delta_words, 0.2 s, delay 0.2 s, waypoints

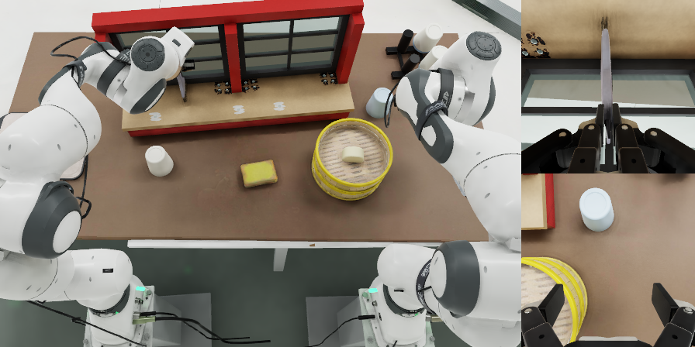R 418 929 635, -2 96 27, 100 0 7, 88. L -256 932 771, -5 82 57, -100 1 -9, 11. Camera 1135, -1 91 42, 100 1 0

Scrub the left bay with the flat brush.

R right 0 tipaway 0 L left 20 down 9 near 2 tipnear 2 cw 1 close 11
